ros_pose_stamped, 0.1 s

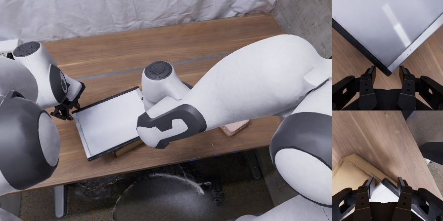R 408 -25 104, 1 2 -100, -85 53 1, 42. L 541 277 105, -1 -3 -100, -85 53 0, 42. Camera 32 27 897, 48 -10 -87, -21 -98 0
right_pose: {position: {x: 0.4084, y: -0.0246, z: 0.1039}, orientation: {x: -0.485, y: 0.874, z: 0.009, w: 0.008}}
right_gripper: {position: 0.0419}
left_pose: {position: {x: 0.5405, y: 0.2771, z: 0.1048}, orientation: {x: 0.485, y: -0.874, z: 0.010, w: 0.013}}
left_gripper: {position: 0.0421}

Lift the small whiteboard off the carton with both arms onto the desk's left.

right_pose: {position: {x: 0.4109, y: 0.0011, z: 0.1097}, orientation: {x: -0.482, y: 0.876, z: 0.016, w: 0.022}}
right_gripper: {position: 0.0421}
left_pose: {position: {x: 0.5347, y: 0.2723, z: 0.1054}, orientation: {x: 0.485, y: -0.874, z: 0.013, w: 0.023}}
left_gripper: {position: 0.0418}
